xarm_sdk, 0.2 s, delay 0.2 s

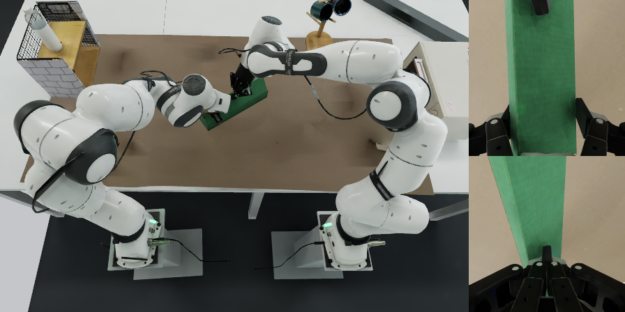R 490 28 106, -21 35 -91, -85 -53 -1, 0. L 443 111 63, 32 -10 -94, -82 -53 -22, 66. Camera -203 21 1079, 40 0 -92, 1 -100 0
right.set_servo_cartesian([489.7, 28.1, 106.1, -179.5, 23.8, -57.8])
right.set_gripper_position(0)
left.set_servo_cartesian([442.5, 110.8, 63.1, -166.8, -14.6, -60.5])
left.set_gripper_position(641)

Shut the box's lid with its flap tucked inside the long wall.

right.set_servo_cartesian([493.4, 27.0, 104.5, -179.8, 23.9, -57.5])
left.set_servo_cartesian([436.4, 108.6, 59.0, -169.6, -13.7, -60.1])
left.set_gripper_position(552)
